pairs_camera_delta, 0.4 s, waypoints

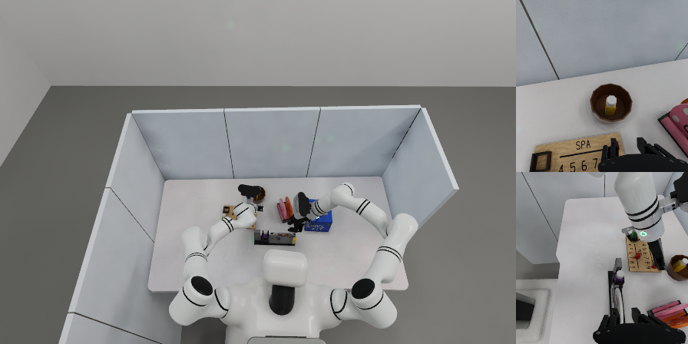R 138 231 1280, -48 49 73, 3 -82 57, 25. L -12 168 1471, 13 4 99, 98 15 -13, 36. Camera 1381, -2 -57 -82

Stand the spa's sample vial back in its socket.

R: position x=+0 y=+0 z=+0 grip=+1 | L: position x=-6 y=+0 z=-43 rotation rx=+0.3 ry=+8.9 rz=+13.6 grip=+1
